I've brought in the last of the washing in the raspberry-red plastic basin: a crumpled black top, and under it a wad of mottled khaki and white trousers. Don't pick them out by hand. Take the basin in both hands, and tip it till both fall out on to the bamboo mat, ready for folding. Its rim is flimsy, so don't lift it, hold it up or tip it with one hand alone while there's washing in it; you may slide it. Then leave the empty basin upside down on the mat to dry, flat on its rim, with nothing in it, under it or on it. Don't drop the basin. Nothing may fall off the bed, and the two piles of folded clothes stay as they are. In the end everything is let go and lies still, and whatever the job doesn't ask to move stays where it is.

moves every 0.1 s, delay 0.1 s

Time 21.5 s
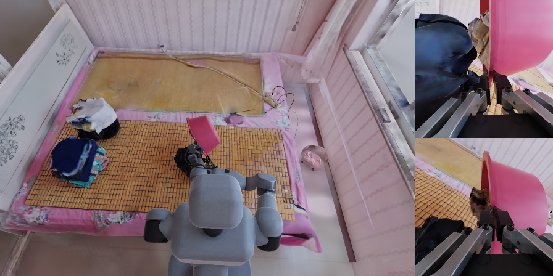C557 R483800444494535593588458522006e579780357 L501840439478506597588458523006e450811313

R503502502 L505496501
R503502502 L504496501
R502503501 L503497501
R501503500 L502497500
R501503500 L501498500
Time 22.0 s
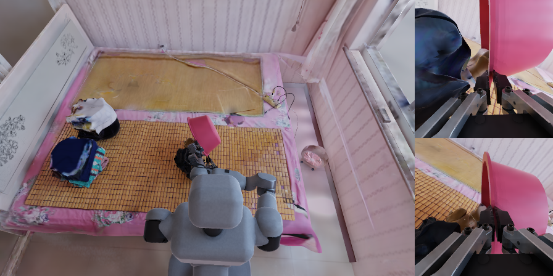C557 R484799445495535594588457521006e579780357 L502839439479506598588458521006e450811313

R501503500 L501498500
R501503500 L501498500
R501503500
R501503500
R501504500
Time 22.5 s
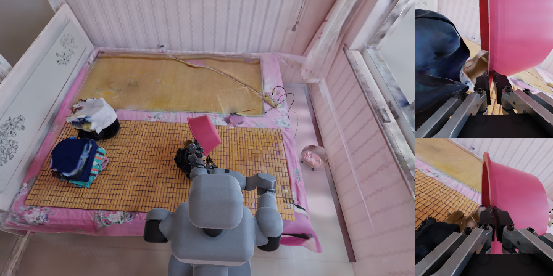C557 R484799445495535594588457521006e579780357 L503839439479506598588458521006e450811313

R501504500
R501504499
R501504499
R505499501499501499494 L504495501
R509494503498502499494 L508490501499501499495
R515488506497504500494 L513484502497503499495
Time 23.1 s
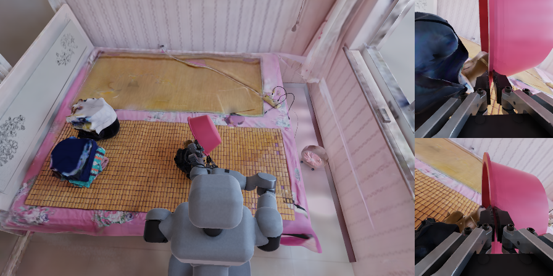C557 R485797445496535593588457520006e579778358 L504837439480506598588458520006e450811314

R518484508496504500494e507478514 L516480503497504499495e490497510
R520479509496504499494e509471518 L518475503497504499495e490496514
R522474511497505498494 L520470505497505499495
R523475511497505499494 L521470504497505498495
R523476511496505500494e509473513 L520472504497505499495
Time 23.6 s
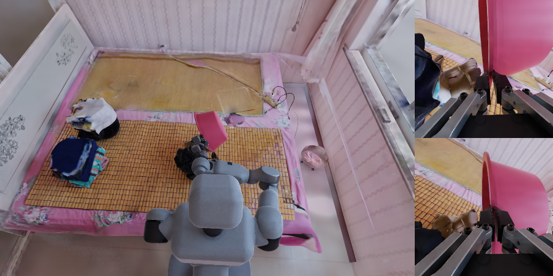C557 R495786450504541591589457516006e582768364 L514825440488512599589458516006e447810318

R524476511496506500494e510466516 L521472504496505499495e494494522
R524474512497505499494 L521470505496505498495e494492527
R514484508499503499494 L512480504499503499495
R506495503e506476508 L503492502
R502503499
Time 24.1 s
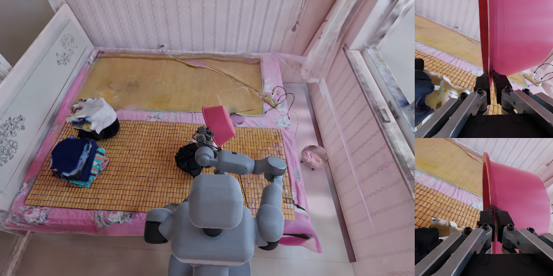C557 R503777454509544589590458511006e586755369 L522815441495516599589457512006e446808325

R503504499e501505498 L499502500
R502504500e501512496 L499502500
R502504500e500513495 L499502500
R502504499e500511496 L499502500
R502504499e500509497 L499502500
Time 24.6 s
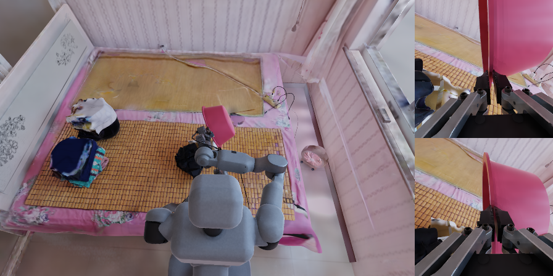C557 R503777454509544589590457512006e586752370 L522815441495516599590457511006e446808325

R502504499e500510496 L499502500
R502504499e500511496
R502504499e500511496
R502504499 L500501500499500500521
R502504499 L500501500499500500521
R502502500 L500502500499500500517
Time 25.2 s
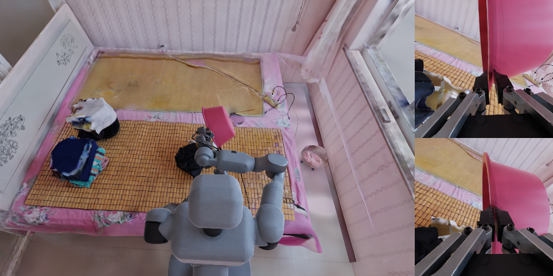C557 R503779453510546588590457512006e586751371 L521814442495516599590457512020e446808325

R500497501 L500504499499500500506
R500497501 L501506499
R500497501 L501505499
R500498501 L501505499
R500498501 L501503499
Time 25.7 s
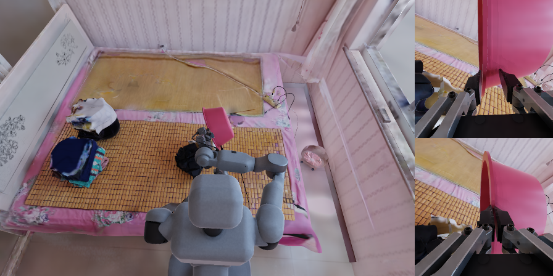C557 R503779453510545588590457512006e587750371 L521814442494516599589457512026e446808324

L502500485
L503497471
R507501496500499499494 L502499463500502500507
R513503492501498497494e516477501 L499502462500503500507
R521506486502497495494e524471498 L490504464500503500509
